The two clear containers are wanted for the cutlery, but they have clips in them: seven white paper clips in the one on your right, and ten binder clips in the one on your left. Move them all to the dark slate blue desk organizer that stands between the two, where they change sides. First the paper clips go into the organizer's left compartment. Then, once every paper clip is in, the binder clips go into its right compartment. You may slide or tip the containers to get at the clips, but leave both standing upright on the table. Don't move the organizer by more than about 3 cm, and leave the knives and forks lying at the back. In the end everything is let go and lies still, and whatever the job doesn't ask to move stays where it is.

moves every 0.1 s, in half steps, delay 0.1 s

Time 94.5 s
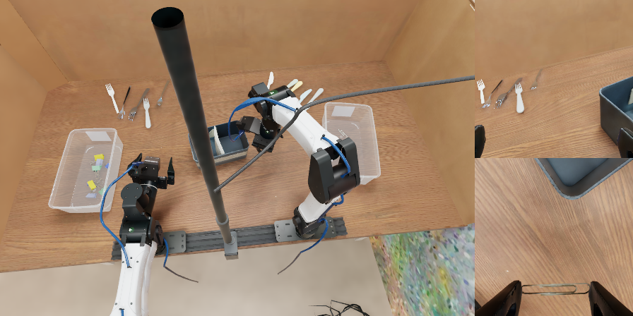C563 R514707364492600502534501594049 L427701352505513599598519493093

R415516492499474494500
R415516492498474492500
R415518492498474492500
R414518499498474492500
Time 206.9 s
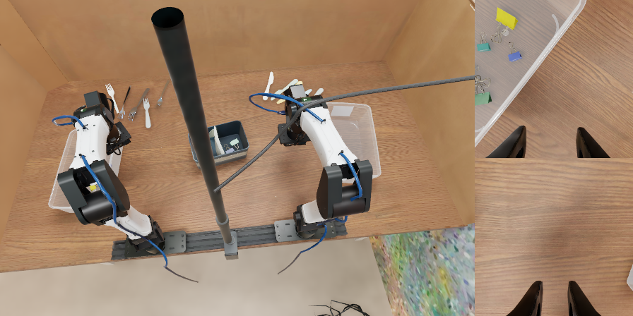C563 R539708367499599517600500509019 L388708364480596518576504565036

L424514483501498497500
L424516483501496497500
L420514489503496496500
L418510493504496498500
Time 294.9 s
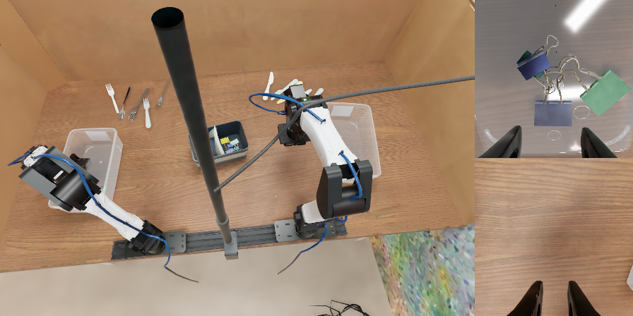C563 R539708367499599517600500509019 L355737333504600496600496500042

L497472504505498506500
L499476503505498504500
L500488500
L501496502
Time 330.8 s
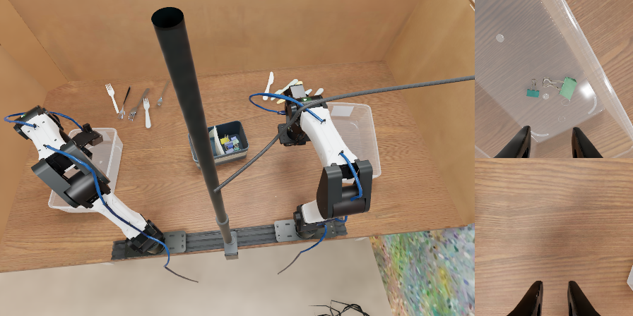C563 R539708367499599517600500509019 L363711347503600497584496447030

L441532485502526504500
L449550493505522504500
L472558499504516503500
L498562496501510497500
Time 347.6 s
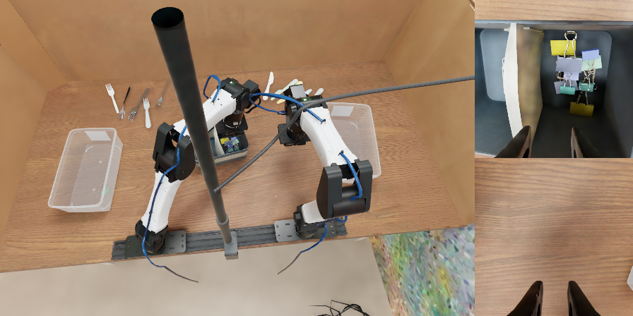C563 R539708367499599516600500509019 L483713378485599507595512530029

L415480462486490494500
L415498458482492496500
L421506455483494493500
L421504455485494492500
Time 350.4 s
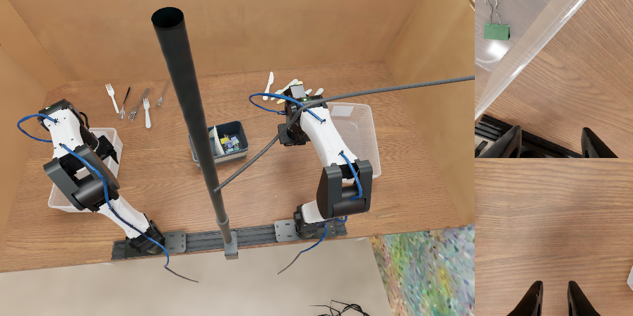C563 R539708367499599516600500509019 L387708344517598487571497570043

L427518472500500496500
L433536474495500491500
L435548475491500487500
L454570481484502481500
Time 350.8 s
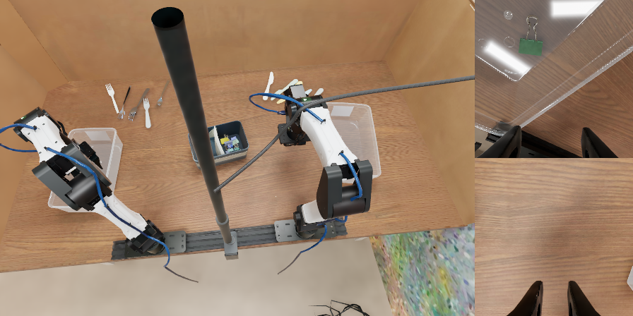C563 R539708367499599516600500509019 L374710340520597489567495574043

L469576487481504481500
L486562491485506483500
L493552495488506486500
L496546497490506489500
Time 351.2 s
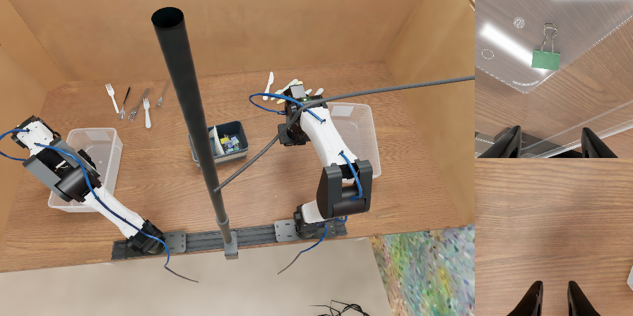C563 R539708367499599516600500509019 L369720338529594482566494575043

L498548496490504489500
L500546496490504489500
L501540497493504490500
L499536498494504492500
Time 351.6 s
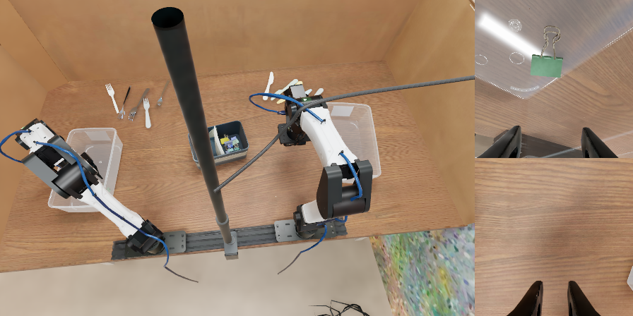C563 R539708367499599516600500509019 L370725337533592477566494575043

L499534498494504492500
L499534498494502492500
L499534498495502494500
L499532498495502494500
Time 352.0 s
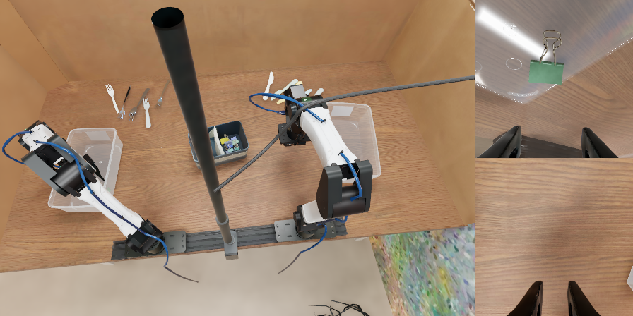C563 R539708367499599516600500509019 L370728337536590475566494575043

L501526497495504496500
L499522498495502496500
L501518497
L501516497
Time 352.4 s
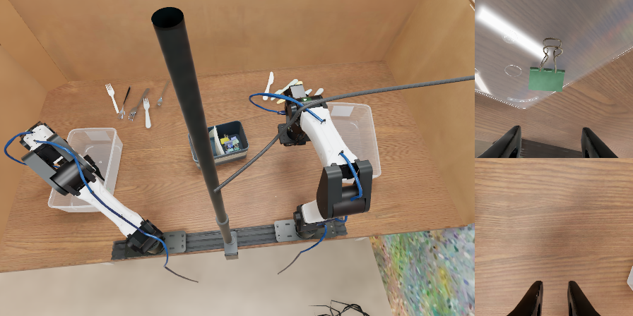C563 R539708367499599516600500509019 L369730338536590475566494575043

L503516496
L503516496
L503514496
L501508497
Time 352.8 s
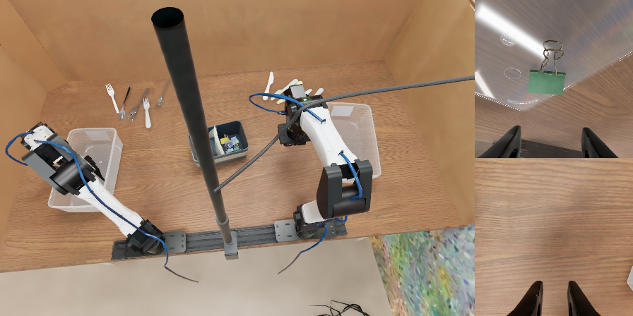C563 R539708367499599516600500509019 L369731338537589474566494575043

L499504498
hold
hold
hold
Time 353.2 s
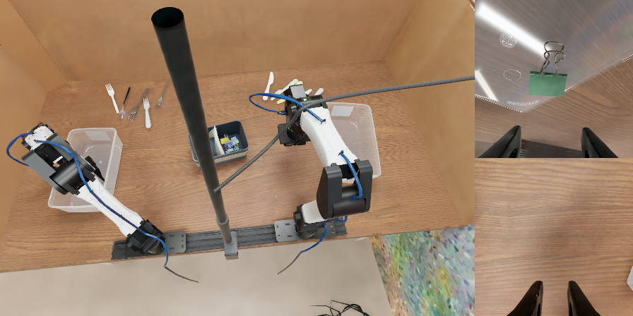C563 R539708367499599516600500509019 L369731337538589473566495575043

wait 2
L499520498499500503500
L497536499497502504500
L504544494494502501500
L513544486489500497500
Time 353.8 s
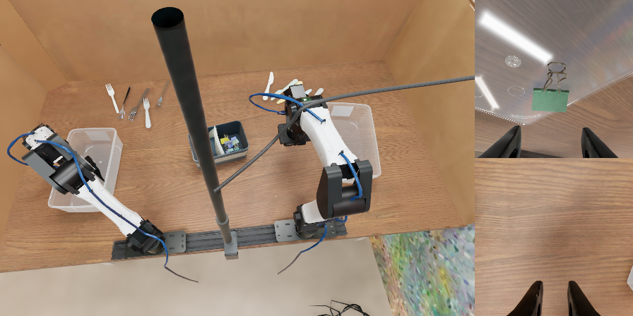C563 R539708367499599516600500509019 L367735339534590475567495574043

L513536486490500498500
L512528489491500500500
L513524491491500500500
L515520490492498497500
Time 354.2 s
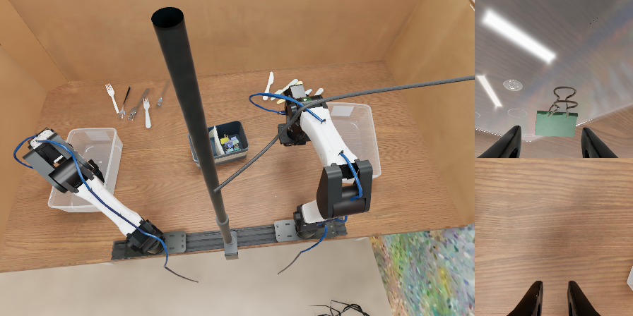C563 R539708367499599516600500509019 L366740338533590472568498573043

L517520489492498497500
L516520492494498496500
L517522494494498496500
L519518493494498496500
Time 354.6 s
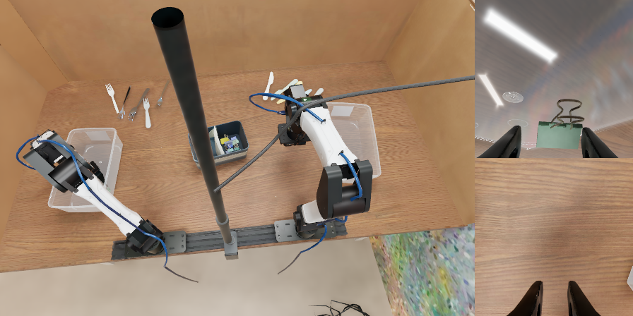C563 R539708367499599516600500509019 L366742338533590471568498573043

L519512493494498496500
L518506491495498498500
L518506491494496496500
L520506490494496496500
L518506491494498496500
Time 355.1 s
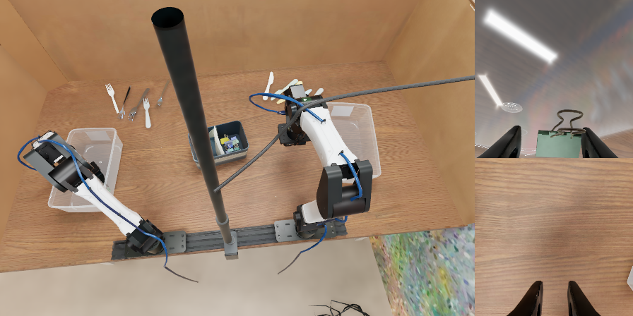C563 R539708367499599516600500509019 L366744338533590471568498573043

L518506491494498496500
L518506491495498496500
L516506492496498497495
L516506492496498497495
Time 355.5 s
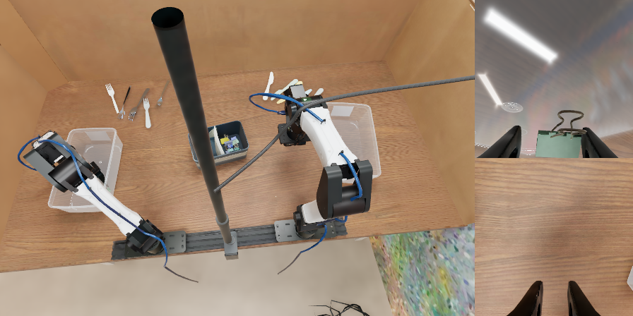C563 R539708367499599516600500509019 L366744337533590471567499574042

L516506492495500496492
L517504494497500495492
L515504494498500496492
L513504495498500496492
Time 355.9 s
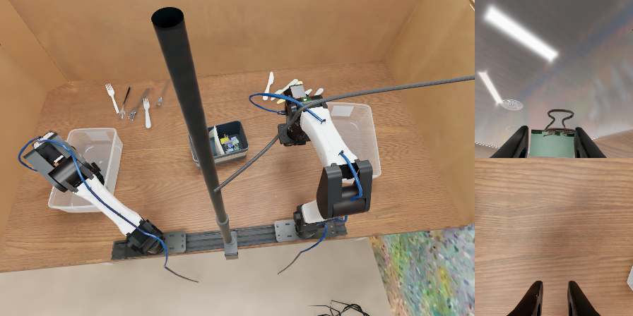C563 R539708367499599516600500509019 L367744337533589470567500574032

L512504496498500496492
L513504498498500496492
L513504498498500496495
L513504498498500496495
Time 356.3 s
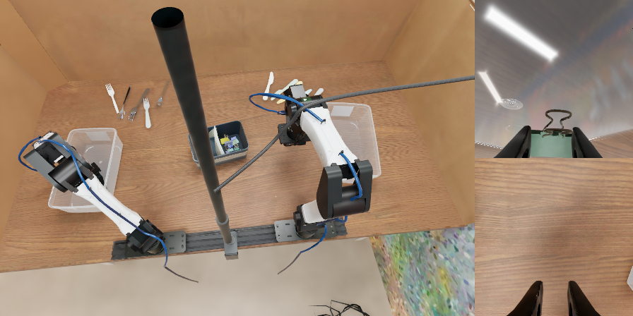C563 R539708367499599516600500509019 L367744337533589470567500574030

L513494498498500496506
L511480499
L509438500503498501500
L507396501505498506500
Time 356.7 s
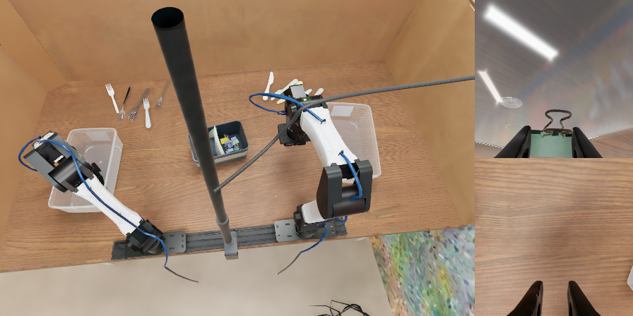C563 R539708367499599516600500509019 L368743336535588469567500574030

L495388512521500523500
L481392523536500540500
L486406521543500543500
L497418511538500539500
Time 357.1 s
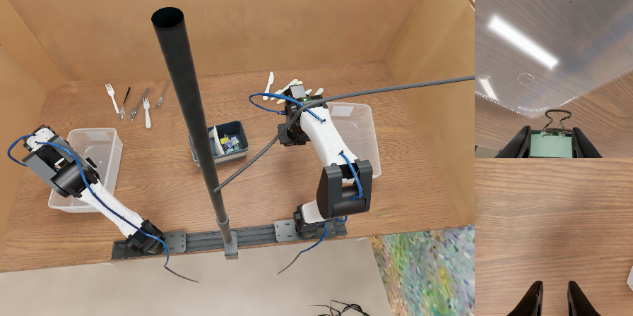C563 R539708367499599516600500509019 L368730336526594477567500574030

L499424507537500537500
L498424505538500539500
L500434504532500531500
L503446505524500521500
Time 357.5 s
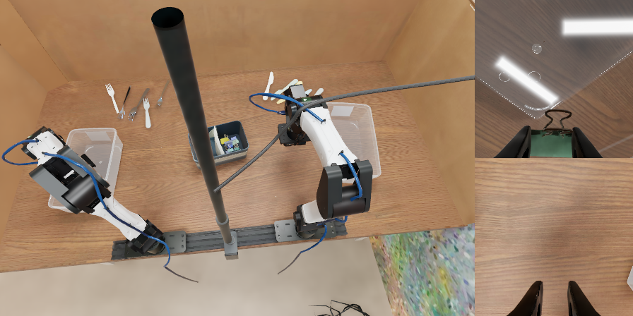C563 R539708367499599516600500509019 L367722337505600494567501574030

L503464505515502512500
L503476505510502506500
L501476506509502504500
L499476507510502506500
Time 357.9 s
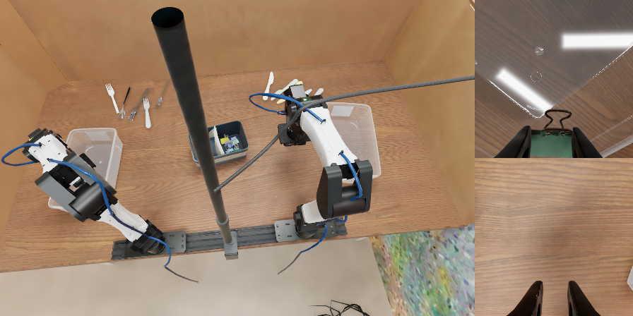C563 R539708367499599516600500509019 L367719336500600499567501574030

L499476507510502506500
L501476506509502504500
L501478506507502505500
L500486504
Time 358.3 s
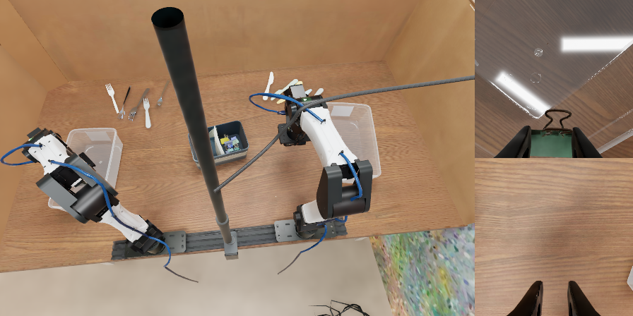C563 R539708367499599516600500509019 L367717337498600501567500574029

L499494503
hold
hold
hold
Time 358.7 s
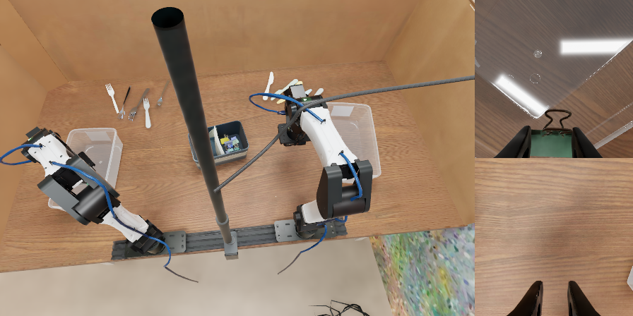C563 R539708367499599516600500509019 L367716337497600503568500574029

L508472503
L515444503
L537436510503502501500
L549438522507504505500
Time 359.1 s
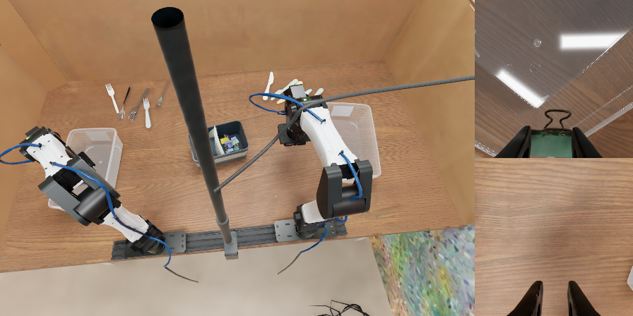C563 R539708367499599516600500509019 L370713336499600501568500573029

L570462522508504503500
L578478521505504502500
L587496512503502496500
L590506508499500494500
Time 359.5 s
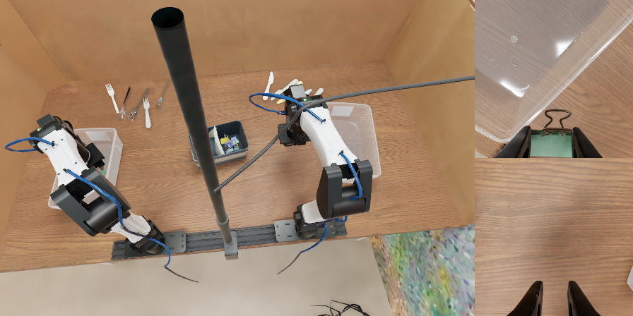C563 R539708367499599516600500509019 L381705340496600507574499568029

L590508505497500495500
L590508505497500495500
L589508503497498495500
L587508503497498495500
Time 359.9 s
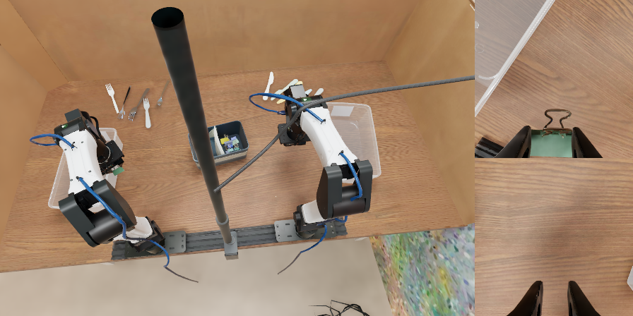C563 R539708367499599516600500509019 L396705343497600508578497562029

L587508503497498495500
L586508501497496495500
L586508501496496497500
L584508502496496497500
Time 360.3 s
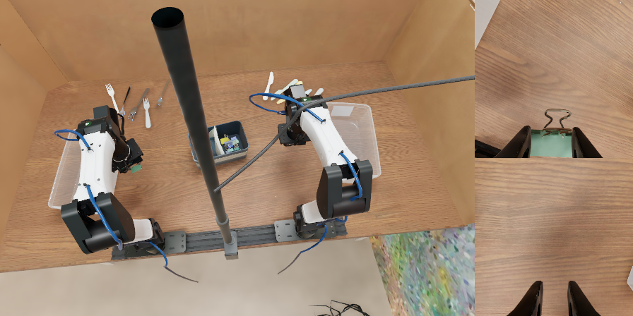C563 R539708367499599516600500509019 L411705345499599510582495557029

L582508503496496497500
L581508504496496497500
L581508504497496499500
L580508506498494501500
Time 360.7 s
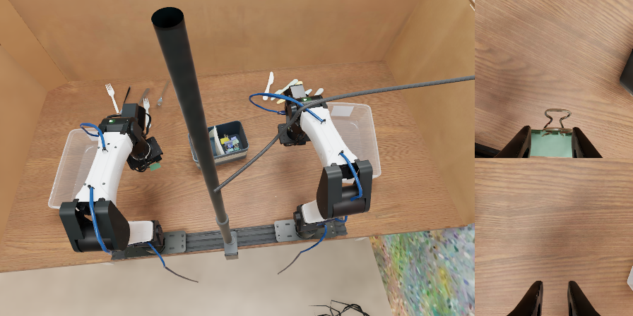C563 R539708367499599516600500509019 L426705346502599511585492551029

L577508510498494501500
L574508513498494501500
L574508521499494503500
L576502526502496504500
